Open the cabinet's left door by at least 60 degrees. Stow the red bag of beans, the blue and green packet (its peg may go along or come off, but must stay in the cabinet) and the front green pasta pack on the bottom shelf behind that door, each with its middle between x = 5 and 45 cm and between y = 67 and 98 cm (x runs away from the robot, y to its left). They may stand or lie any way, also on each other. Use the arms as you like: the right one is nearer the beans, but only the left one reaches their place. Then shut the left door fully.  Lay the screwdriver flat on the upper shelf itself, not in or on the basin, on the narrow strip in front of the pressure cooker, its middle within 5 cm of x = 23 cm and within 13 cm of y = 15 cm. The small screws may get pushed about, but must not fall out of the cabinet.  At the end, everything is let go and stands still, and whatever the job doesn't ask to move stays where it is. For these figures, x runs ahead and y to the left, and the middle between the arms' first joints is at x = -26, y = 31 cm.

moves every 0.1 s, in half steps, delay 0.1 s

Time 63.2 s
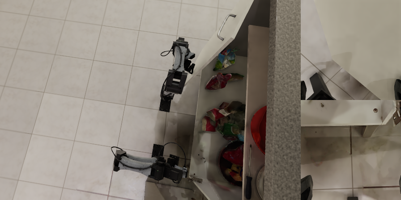C580 R547761189556583491482501402097 L568746351547584473564447445097

L605498448488502490500
L599498453488498490500
L573498463488494492500
L552500469487492494500
L535502478487492498500
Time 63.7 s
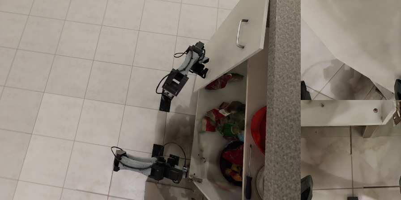C580 R547761189556583491482501402097 L588746344549582470557444440097

L530504483490494500500
L528504485494494499500
L531500489495496497500
L521498492497496496500
L515498493495496497500
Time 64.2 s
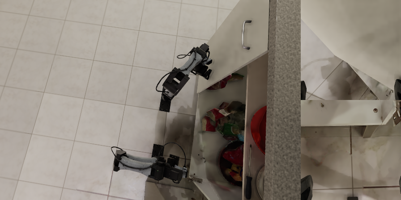C580 R547761189556583491482501402097 L593747342548582469559443443097

L515496493495498495500
L517494491497498492500
L517494491497498492500
L517494491497498492500
L517494491497498492500
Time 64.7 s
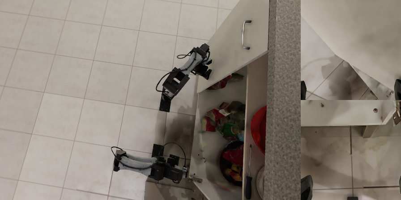C580 R547761189556583491482501402097 L593747342547583469561444443097

L517494491496500490500
L517494491496500490500
L517494491496500490500
L517492491496500490500
L517492491496500490500
L517494491496500490500
L497484492496500490500
L477476496496500490500
L443460500496500490500
L418448510502500487500
L432446518513504484500
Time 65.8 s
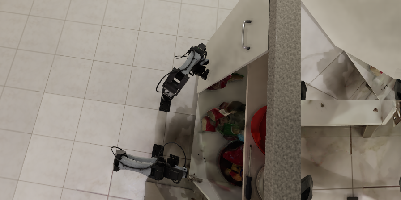C580 R547761189556583491482501402097 L586746340545581464564442450097

L452454518519508483500
L478470512516510485500
L491480508514508487500
L497486505512506490500
L498486502509502490500
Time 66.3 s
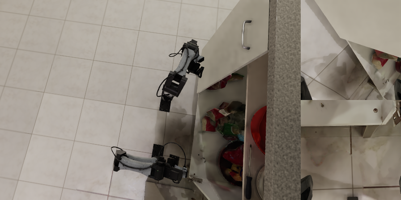C580 R547761189556583491482501402097 L578741342548581465561441447097

L498486502509500492500
L498486502507500493500
L498488502505500493500
L500492502503500495500
L502496500
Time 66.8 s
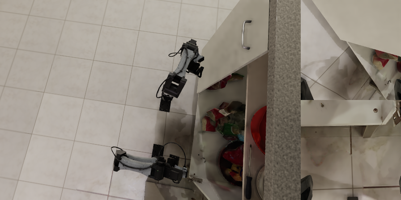C580 R547761189556583491482501402097 L578739343550580467559441444097

hold
hold
hold
hold
hold
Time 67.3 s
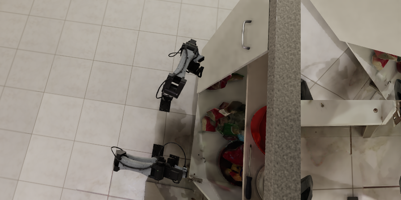C580 R547761189556583491482501402097 L578739343550580468558441444097

hold
hold
hold
hold
hold
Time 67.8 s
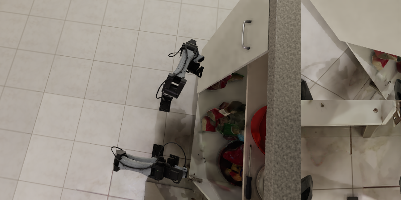C580 R547761189556583491482501402097 L578739343550580468558441444097

hold
hold
hold
hold
hold
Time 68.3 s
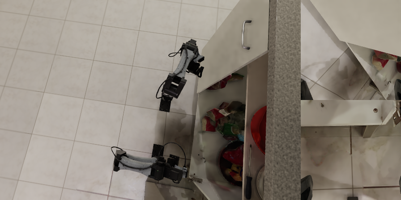C580 R547761189556583491482501402097 L578739343550580468558441444097

done
